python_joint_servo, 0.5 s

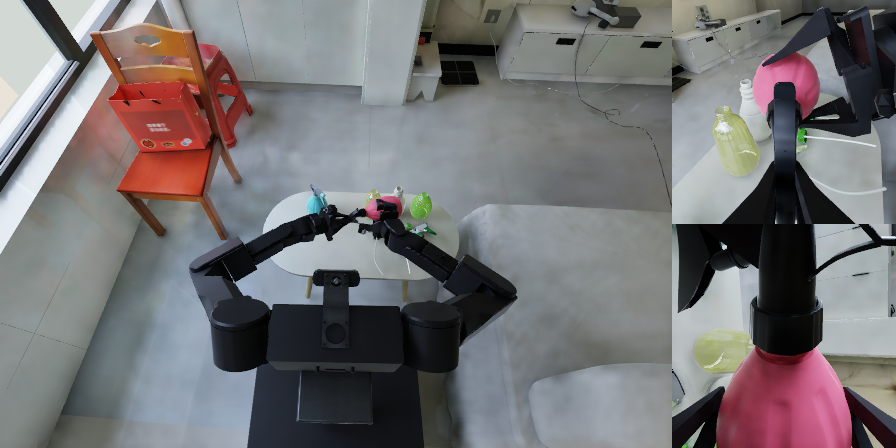R joints -36 42 59 -106 16 12 38, 497 -142 216, 88 30 -37, 41 -7 91, 80. L joints 44 -30 -67 91 47 -13 -11, 459 -38 219, 39 -89 -25, -92 -39 -6, 11. Camera -168 -9 1261, 50 1 -86, 1 -100 -1
right.servo_j([-0.633, 0.735, 1.022, -1.846, 0.282, 0.214, 0.655])
right.gripper.move(0.080)
left.servo_j([0.763, -0.520, -1.162, 1.593, 0.822, -0.222, -0.194])
left.gripper.move(0.011)

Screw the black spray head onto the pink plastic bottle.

right.servo_j([-0.626, 0.723, 1.026, -1.851, 0.284, 0.206, 0.648])
right.gripper.move(0.062)
left.servo_j([0.844, -0.539, -1.241, 1.578, 0.438, -0.255, -0.064])
left.gripper.move(0.000)
